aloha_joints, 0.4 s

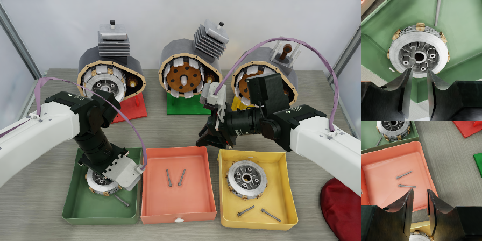R joints 20 97 72 -19 -48 -36, 359 -49 171, 18 86 -47, 98 -21 0, 18. L joints -20 102 78 -68 9 104, 309 203 86, -9 -15 -98, -84 54 0, 22. Camera 4 0 709, 60 1 -80, 2 -100 0
[-0.350, 1.776, 1.361, -1.190, 0.160, 1.812, 0.24, 0.349, 1.692, 1.256, -0.335, -0.845, -0.632, 0.20]

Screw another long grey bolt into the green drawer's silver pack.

[-0.339, 1.756, 1.385, -1.224, 0.139, 1.814, 0.24, 0.349, 1.692, 1.256, -0.335, -0.845, -0.632, 0.20]
